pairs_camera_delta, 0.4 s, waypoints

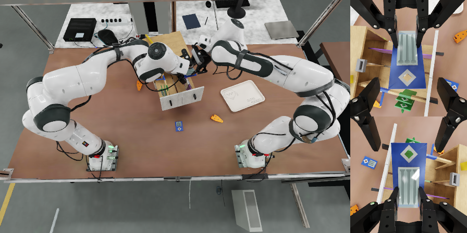R 101 -273 987, -47 35 81, -43 -89 13, 34. L 37 -244 955, 30 1 95, 42 90 -14, 88. Camera 1192, -2 -41 -91

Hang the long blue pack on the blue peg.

R: position x=+0 y=+0 z=+0 rotation rx=+0.0 ry=+0.0 rz=-0.1 grip=-34 | L: position x=+7 y=-5 z=+6 rotation rx=+0.6 ry=+0.2 rz=-0.6
